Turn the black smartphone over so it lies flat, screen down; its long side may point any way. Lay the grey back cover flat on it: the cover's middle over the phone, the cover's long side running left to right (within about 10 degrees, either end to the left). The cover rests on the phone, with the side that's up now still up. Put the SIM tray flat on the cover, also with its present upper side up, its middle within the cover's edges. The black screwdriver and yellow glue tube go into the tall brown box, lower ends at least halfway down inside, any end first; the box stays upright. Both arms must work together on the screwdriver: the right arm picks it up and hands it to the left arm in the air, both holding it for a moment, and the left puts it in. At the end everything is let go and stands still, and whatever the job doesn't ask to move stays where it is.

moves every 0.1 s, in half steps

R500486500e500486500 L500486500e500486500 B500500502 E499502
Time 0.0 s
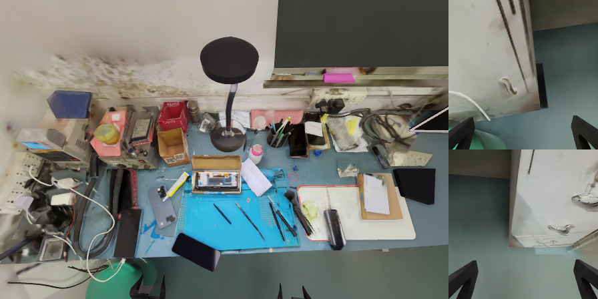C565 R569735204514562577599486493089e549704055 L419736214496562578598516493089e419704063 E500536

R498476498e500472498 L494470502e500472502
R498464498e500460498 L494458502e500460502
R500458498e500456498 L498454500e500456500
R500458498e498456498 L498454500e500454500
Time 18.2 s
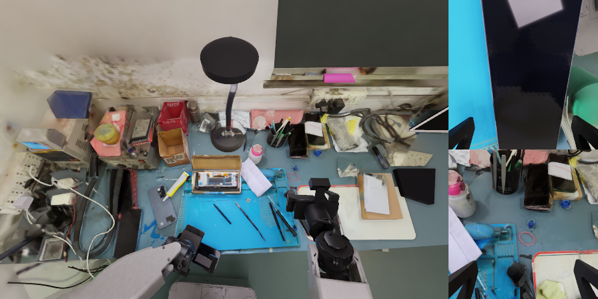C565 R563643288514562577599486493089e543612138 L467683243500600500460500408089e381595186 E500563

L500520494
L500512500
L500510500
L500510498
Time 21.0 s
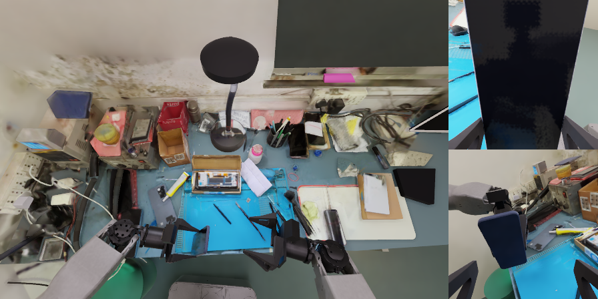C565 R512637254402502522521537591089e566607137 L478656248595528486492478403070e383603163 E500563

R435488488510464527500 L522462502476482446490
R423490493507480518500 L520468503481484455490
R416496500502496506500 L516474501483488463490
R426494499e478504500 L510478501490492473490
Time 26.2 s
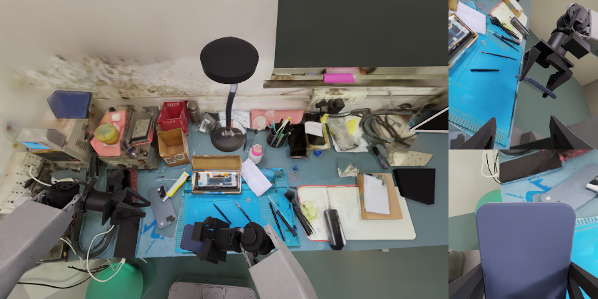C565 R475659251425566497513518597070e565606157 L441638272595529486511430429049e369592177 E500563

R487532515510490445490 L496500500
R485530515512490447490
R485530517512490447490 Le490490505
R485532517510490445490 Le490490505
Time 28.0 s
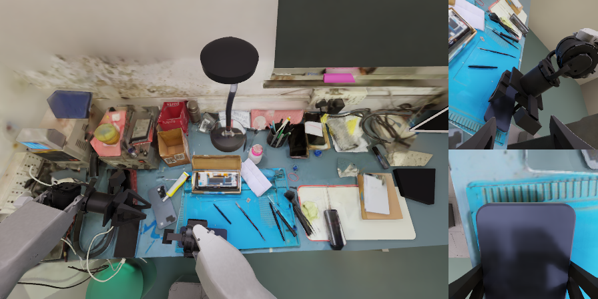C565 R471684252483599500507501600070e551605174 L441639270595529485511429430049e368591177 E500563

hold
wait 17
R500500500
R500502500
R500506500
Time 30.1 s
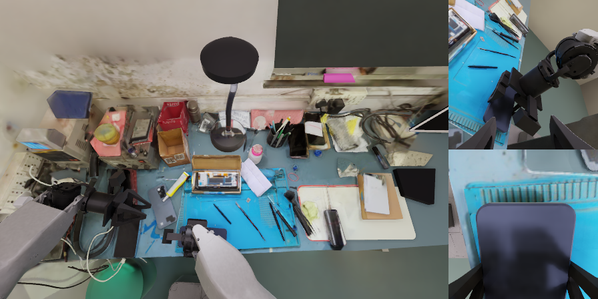C565 R471684252483599500506501600070e551605174 L441639270595529485511429430049e368591177 E500563

R500510500
R500510500e481506485
R500508498e479506483
R496508496
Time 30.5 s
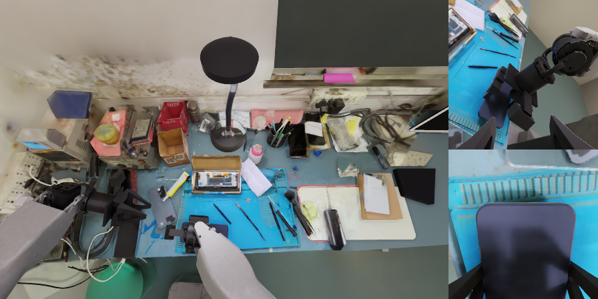C565 R472685255484599503507498600070e548606173 L441639270595529485511429430049e368591177 E500563

R493510486
R497506490498500500517
R500502496498500500517
R500498498498500500514
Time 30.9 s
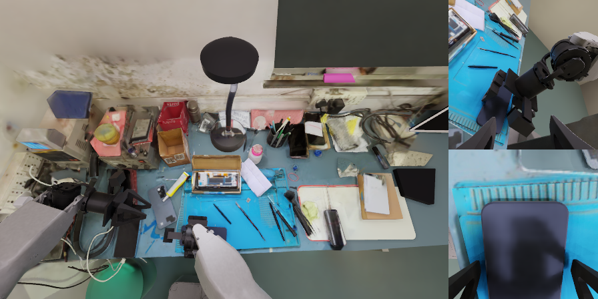C565 R470687253483599501506500600085e548606172 L441639270595529485511429430049e368591177 E500563

hold
hold
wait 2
R502476498
R500450498
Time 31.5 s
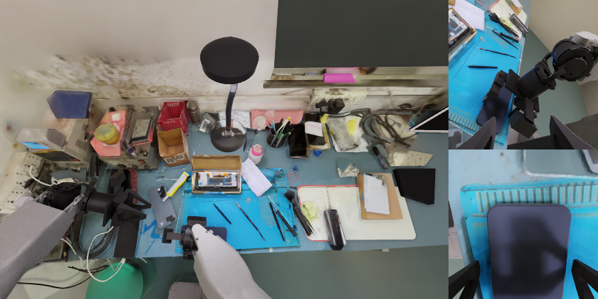C565 R469685252483598500506501600085e548606172 L441639270595529485511429430049e368591177 E500563

R514422503502504502460e529496488
R539410509504506502460e541496481
R585436512509522507468
R621474504509532511489
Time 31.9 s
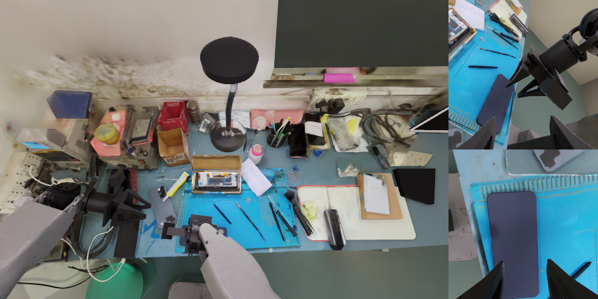C565 R477667257477597507515496599039e555606168 L441639270595529486511429430049e368591177 E500563

R641506487505536512500
R643520477503534512500e545506387
R631512482505534514500e527506392
R623506484507534518500e517504397
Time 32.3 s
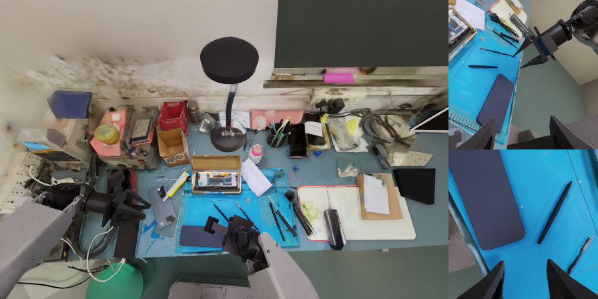C565 R504668258471594518539495592039e564607150 L441639270595529486511429430049e368591177 E500563

R629504486507536518500
R637508487507536514500
R633508487505534514500
R624504492507532514500
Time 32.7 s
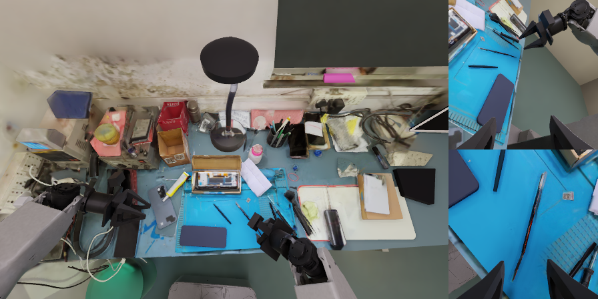C565 R532668259467589531562495578039e567607135 L441639270595529486511429430049e368591177 E500563

R620504494507532514500
R620506492505532516500
R618512496507534516500
R614522497507534516500
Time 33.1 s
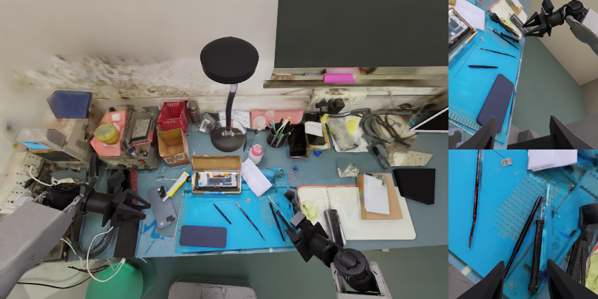C565 R558667260467583545579498561039e567606129 L441639270595529486511429430049e368591177 E500563

R566540492503520510500
R523550490498506504500
R494540494
R494526500
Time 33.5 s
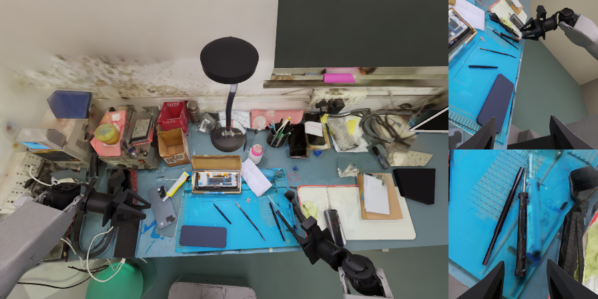C565 R563677257467583546582501557039e565607128 L441639270595529486511429430049e368591177 E500563

R498508504
R501498508
R500494506
R500494506
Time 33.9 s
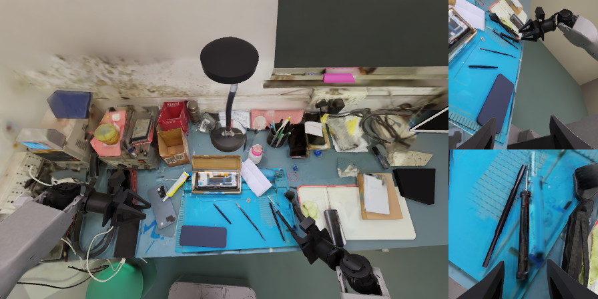C565 R563678257467583546582501557039e564607128 L441639270595529486511429430049e368591177 E500563

R500496504
R500496504
R500496504
R500496502
R500496502
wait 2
R491510509502504500500
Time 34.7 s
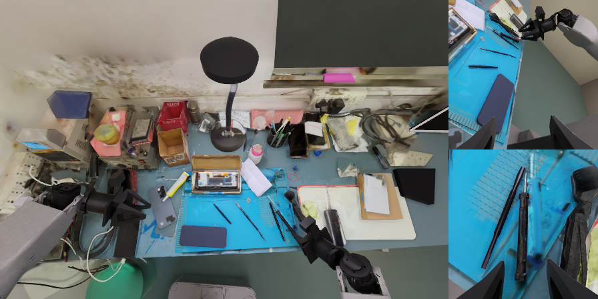C565 R563677258468582547582500557039e564607129 L441639270595529486511429430049e368591177 E500563

R481524517502506500500
R479534513
R482538507
R496528502
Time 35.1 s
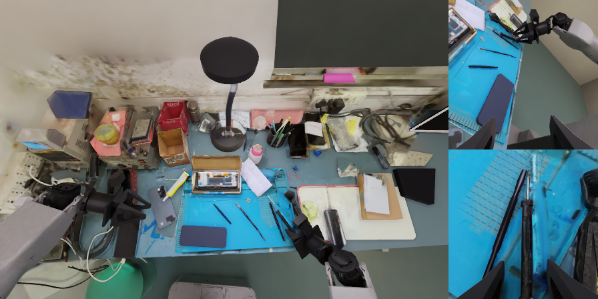C565 R559684261468582548584501555039e560609131 L441639270595529486511429430049e368591177 E500563

R502518500
R506510500
R504508500
R502510500
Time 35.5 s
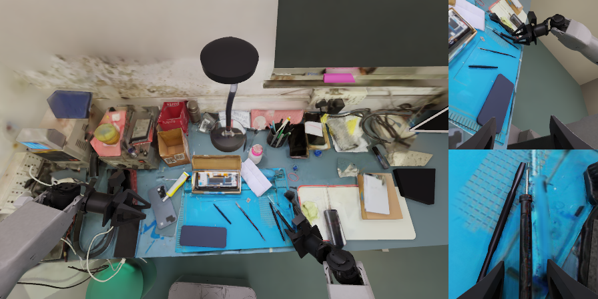C565 R560686261468582548584501555039e560609132 L441639270595529486511429430049e368591177 E500563

R500508500
R502504500500502498467
R502500500500502498467
R500500498498500500480
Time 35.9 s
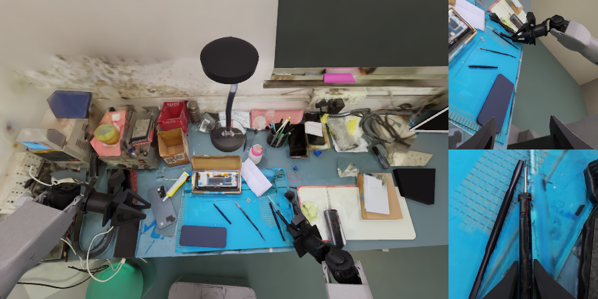C565 R560687261469582549584500554014e559609133 L441639270595529486511429430049e368591177 E500563

R500500496498498500493
R502498498500500500493
R504498500500500500493
R500480498 L508494499
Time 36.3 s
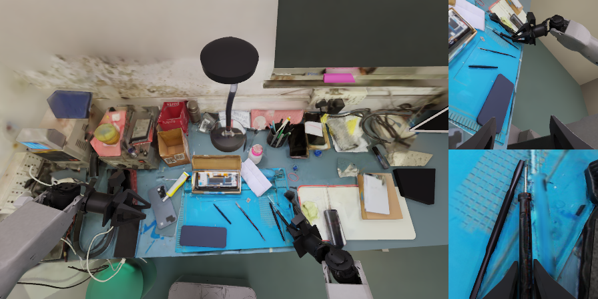C565 R560687261469582548584500554014e559609132 L441639270595529486511429430049e368591177 E500563

R502460498 L516492501
R490434499 L526488502e503496508
R486418501 L534486504e505498508
R458426495497492520490 L536482504
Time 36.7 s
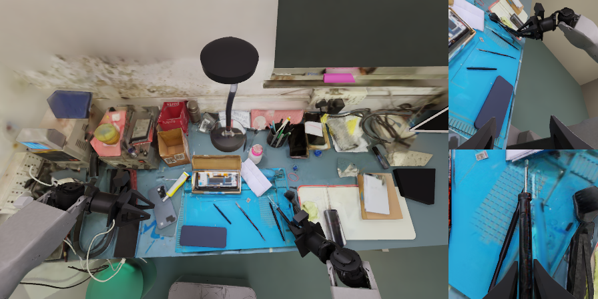C565 R556674262466581548583503555014e560609131 L445639270594530486512429431049e368591178 E500563

R429438495495484540490 L536482506
R412448500495480550490 L538482504
R404452508497480550490 L538482504
R397452515497482552490 L538482506
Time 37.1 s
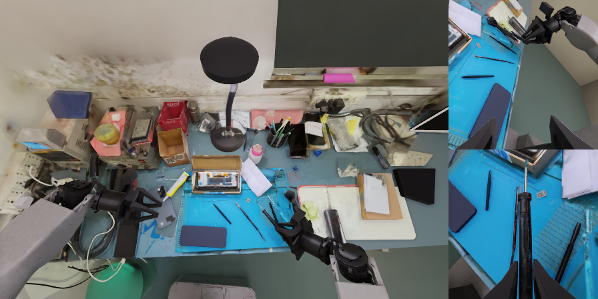C565 R540665261436566538570531564014e560609134 L451637271594530486512429430049e370592179 E500563

R391454513498482554490 L538482506
R384456510498480556490 L538480506
R388454509496480554490e469504548 L538480504
R392452511496480554490e465502552 L536482504
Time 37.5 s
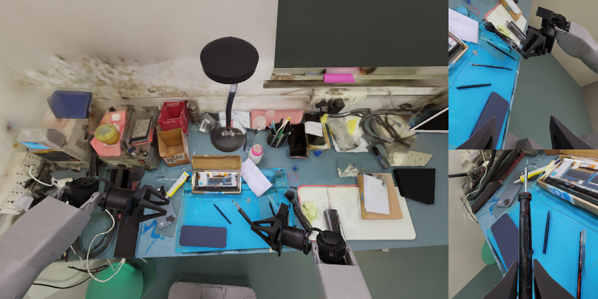C565 R518657261411537525543556571014e553610143 L458634273594530486512429430049e373594180 E500563

R395450513498480554490 L538482504
R395452513498482554490 L538482504
R390452511496482554490 L540482503500502500500e511498515
R404458508497484546490 L534484504e507494516
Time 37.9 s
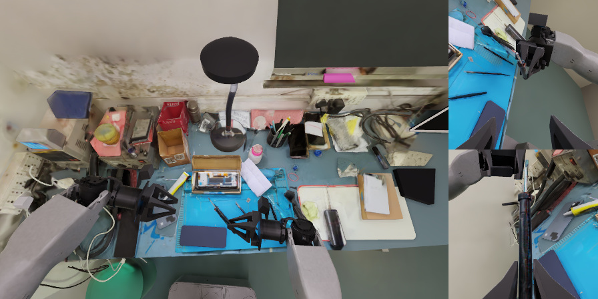C565 R498648262401503511510568573014e545611153 L465632273594530485512429431049e376595181 E500563

R420466509496488538490e473492546 L524484504
R449474509498492526490e496492534 L514486505
R474484506499494516490 L512490503
R501488508500498506490 L508492501
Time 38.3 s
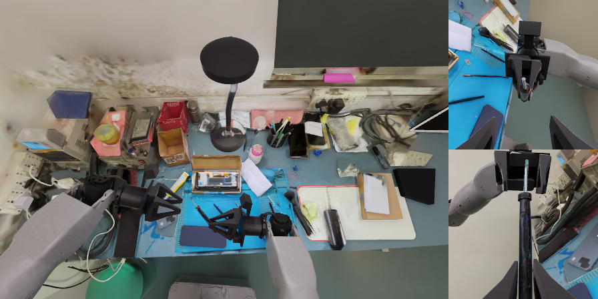C565 R486645262401487505494570572014e541610159 L468631273594530485512429430049e377594182 E500563

R502492506 L504494502
R502494502 L502494502
R502494502 L502494502
R502496500 L502496500
R502494500 L502496500
R502496500
R500496500
R500496500
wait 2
L524504496
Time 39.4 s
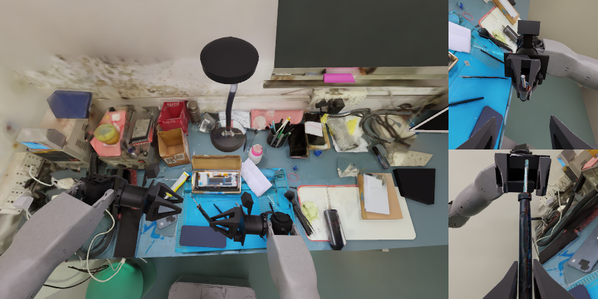C565 R487644263401486505494569572014e541610160 L468631273594530485512429430049e378595183 E500563

L550512491
L563512488
Re522496501 L565514484
Re528494500 L551514489
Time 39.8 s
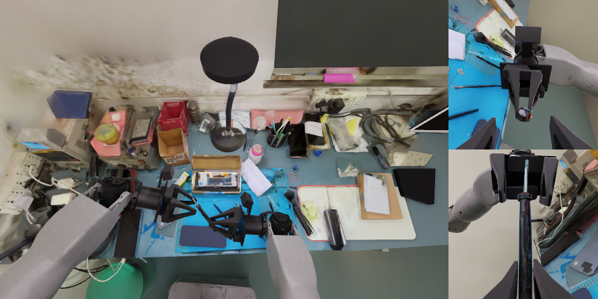C565 R486643262401484505492570571014e542610160 L479632272595529486511429430049e383598183 E500563

R506502502 L544514491
R508498503 L524510494
L508506497e496494506
R494498498 L498502500500500500460e490492507
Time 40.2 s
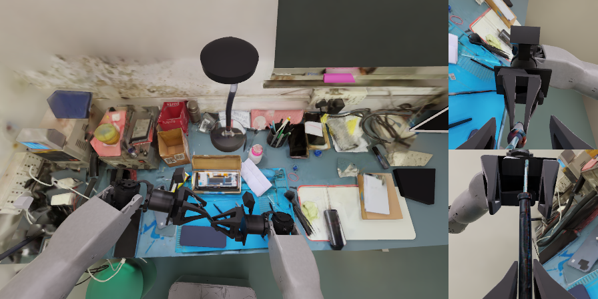C565 R487644263401486505494569572014e544610160 L486634270595529485510429430043e387599183 E500563

R496500498 L492502501500500500460
L490500505500500500470
R502498504 L494498500500500500490
L498496500500500500493
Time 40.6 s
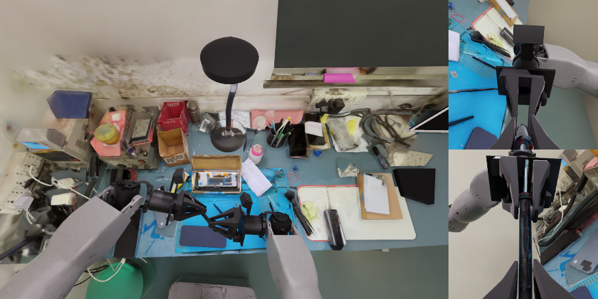C565 R486644263401485504493569572014e544610160 L485635271594530485511429430013e386598183 E500563

L498496500500500500493
L496500500500500500493
hold
hold
L500496500
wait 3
R502498500500502500527
R502498500500502500527
R500498498500500500522
R494496494
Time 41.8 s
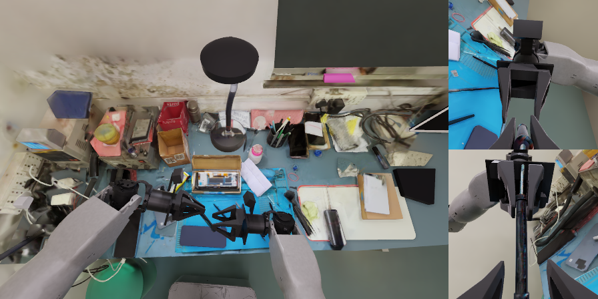C565 R488644264401486506495569572039e545610161 L484635271594530485511429430013e385598183 E500563

R492496497 L506498500
R492496497 L504498500
R496496498
R526500496
R556506496
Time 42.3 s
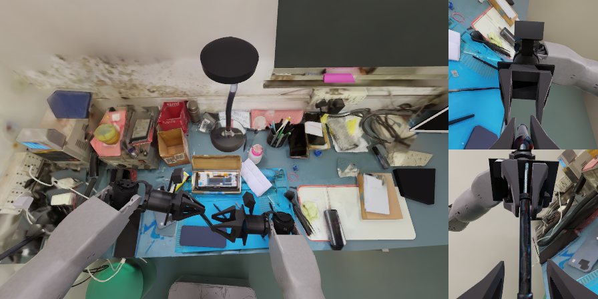C565 R489644262401485504493569572039e546609161 L484635271594530485511429430013e385598184 E500563

R573518507503500486493e567484510 L483480513
R581528519504498468493e587476516 L466462526
R572524533507496447495 L451456555503490510490
R557516542510494439500 L437458580505480522490
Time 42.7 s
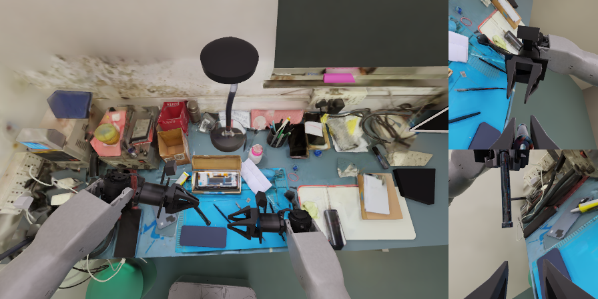C565 R502651265400509503508568573032e559606163 L478630278594534489517430431013e383596186 E500563

R539514542512492437500 L444472590508470532490e471474520
R533520538510490437500 L456486587508466536490e485482517
R530520536510492437500 L459492585508466538490
R537518542510492437500 L461494585508466538490
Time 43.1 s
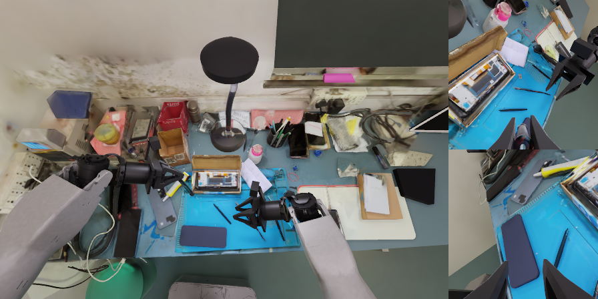C565 R507657271414551499531554578032e568602168 L465628297581557514552443436013e380593190 E500563

R539516544510492437500 L469492582508466536490
R541514547510492437500 L473490584508466536490e491466547
R539512546512492437500 L469488586506466536490e478450562
R537512546512492437500 L456484597509464540490
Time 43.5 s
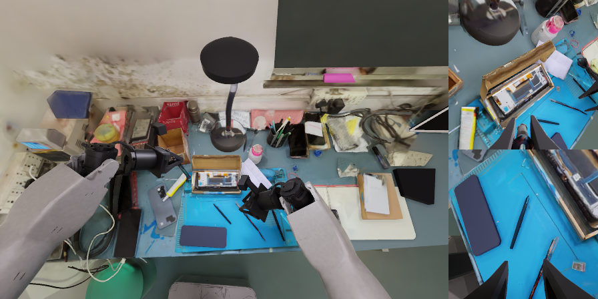C565 R514663278444583498545532583032e573597177 L462630311559574533577461449013e382590197 E500563

R537514546510494437500 L437476612513460543490
R537514546510494437500 L447478608511460541490e528466566
R531506544511494447500 L462486597509464540490e548474563
R525500541509494459500 L480490587508466536490
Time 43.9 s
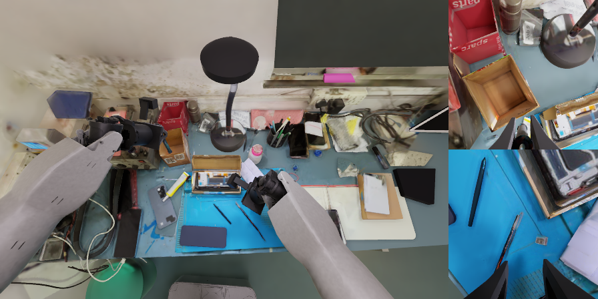C565 R520668283481598501548509587032e573593185 L448628332521584550596492473013e386584208 E500563

R518500529506498472500 L492500571505478522490
R514498523505500480500 L507512548503490508490e527472542
R505496514503500490500 L506516528e498466534
R503496508e484506497 L482506525
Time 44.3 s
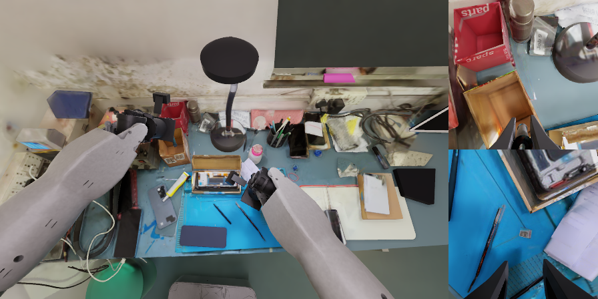C565 R522668287493600503548501587032e572591189 L452632339513584552598498479013e394581215 E500563

R502496506e486508495 L475492524
R496496502 L489492511
R494504494
R496504494
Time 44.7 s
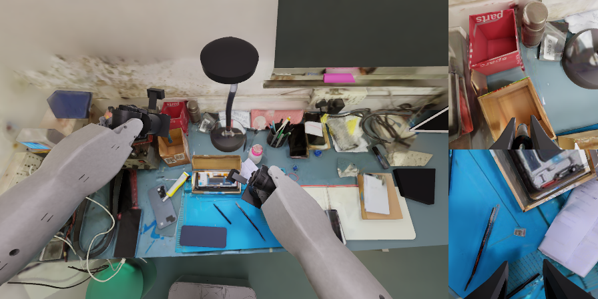C565 R523667288493600504549500587032e571592189 L448631342511584553598499481013e393580216 E500563

hold
hold
hold
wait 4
L500520502
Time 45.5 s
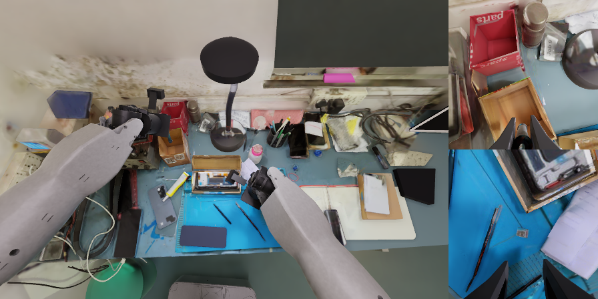C565 R522668287493600504549500587032e570592189 L448631342511584554598499480013e393580216 E500563

L498540502
R502496502 L494568502
R502496502 L498582502498498502490e517494509
L502590500e525496510
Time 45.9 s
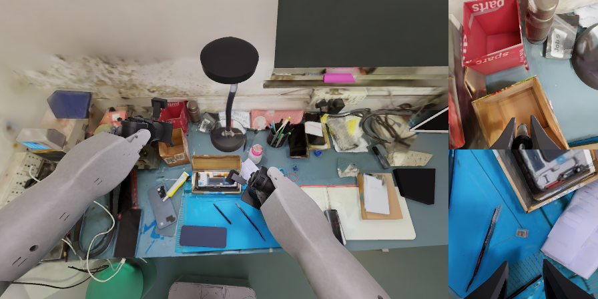C565 R522668287493600504549500587032e570592189 L447646342510584554598501481013e395580217 E500563

L500586502498496500490
L499566510
L500558506
L504542502
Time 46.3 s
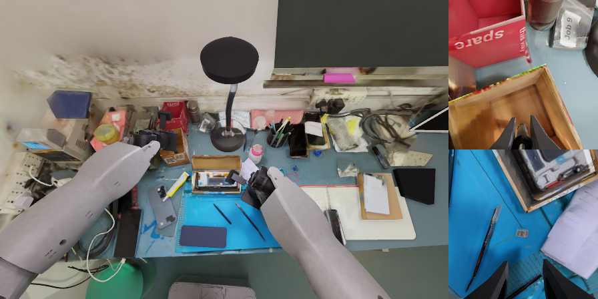C565 R522668287493600504549500587032e570592189 L446660343509584553599500483013e401581218 E500563

L504532502
L500518504
L498508504
L500500504500500502514
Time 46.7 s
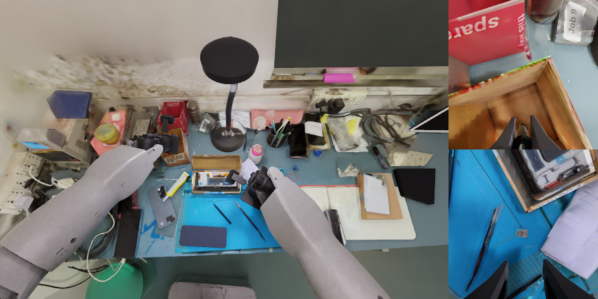C565 R522668287493600504549500587032e570592189 L446664343509584553599500483014e404581218 E500563

L502498504500500502513
L504496502500500500511
L502494502
L500496502
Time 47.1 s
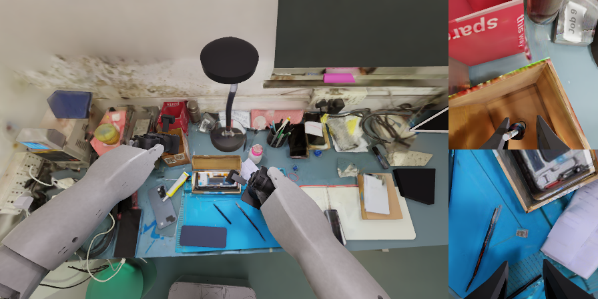C565 R522668287493600504549500587032e570592189 L447664343509584553598501483025e404581219 E500563

hold
L500496500
L500474494
L499452490
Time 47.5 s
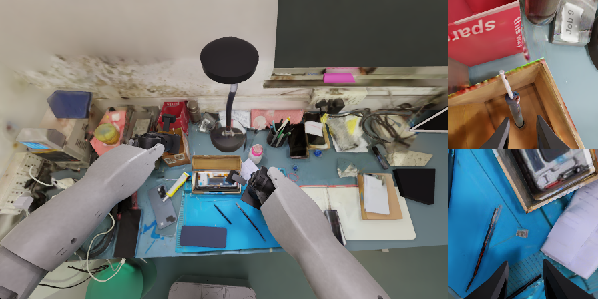C565 R522668287493600504549500587032e570592189 L448661342509584553598500482025e403581218 E500563

L503426482
L488416477
L486424467497490492516
L487446451493480486516
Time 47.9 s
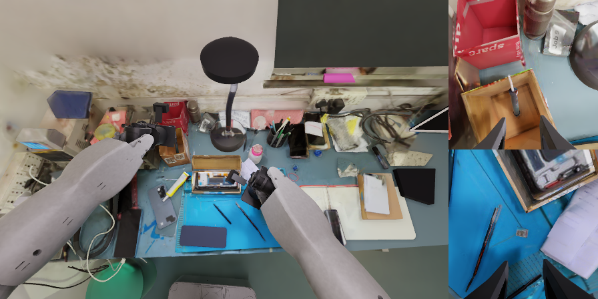C565 R522668287493600504549500587032e570592189 L447643340510583554599497488035e395582214 E500563

L494480442484462473510e479528455
L502500440480450463500e501536454
L502508444479444457500
L506510441481444457500
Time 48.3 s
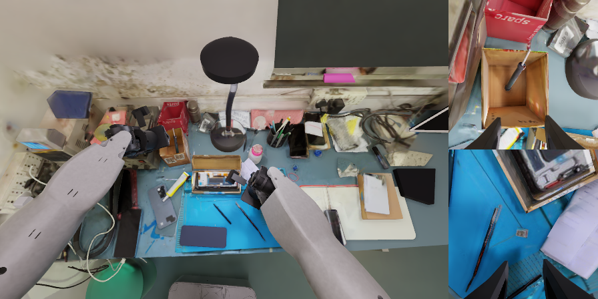C565 R522668287493600504549500587032e570592189 L444640331513587548593472525040e394589205 E500563

L512518435479446457500
L512522435477446457500
L512526437479444457500
L512526441479444457500
